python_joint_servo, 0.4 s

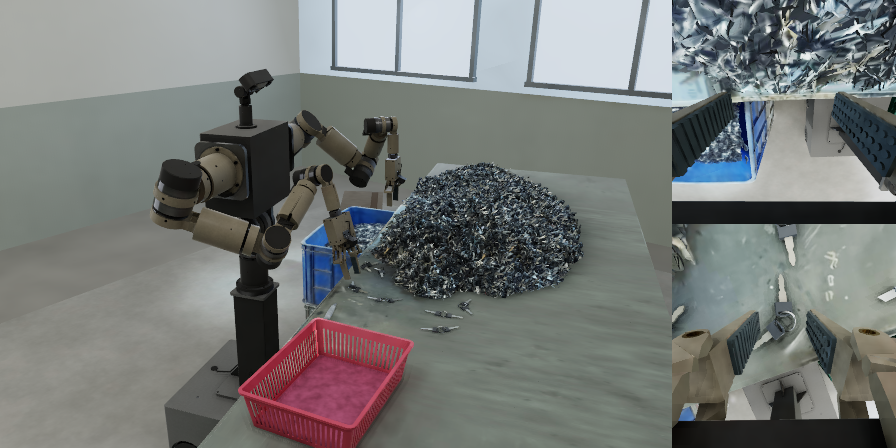R joints 159 -110 32 78 36 -121 -87, 424 -167 58, 31 -7 -95, -35 -94 -4, 39. L joints -134 -66 122 -118 -57 132 -56, 389 445 87, 3 -2 -100, -3 -100 2, 76. Camera 941 -1742 820, -32 88 -34, 94 34 0
right.servo_j([2.769, -1.918, 0.550, 1.363, 0.637, -2.113, -1.521])
right.gripper.move(0.039)
left.servo_j([-2.333, -1.160, 2.127, -2.056, -0.990, 2.306, -0.982])
left.gripper.move(0.076)

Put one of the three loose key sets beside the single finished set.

right.servo_j([2.772, -1.913, 0.557, 1.364, 0.645, -2.116, -1.534])
right.gripper.move(0.040)
